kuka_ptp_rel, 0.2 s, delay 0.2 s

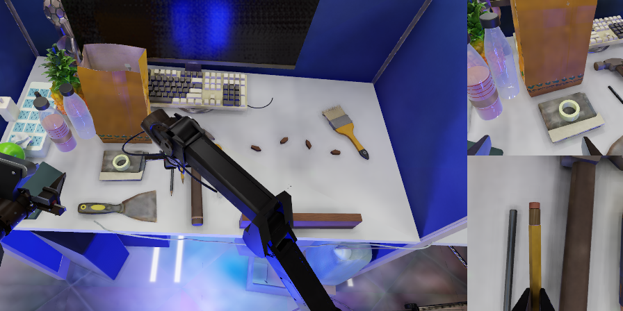R joints 41 145 142 -71 15 34, 440 27 72, 35 -1 -94, 8 -100 4, 7. L joints 16 57 35 -2 33 14, 335 299 201, 88 -33 -34, -35 -94 0, 61. Camera 0 -5 846, 50 -12 -86, -7 -99 10

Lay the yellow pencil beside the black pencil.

R: PTP_REL {A1 0.05, A2 -0.73, A3 -3.59, A4 3.00, A5 -0.01, A6 -0.19}
R: GRIP(0.0)
L: GRIP(61.0)
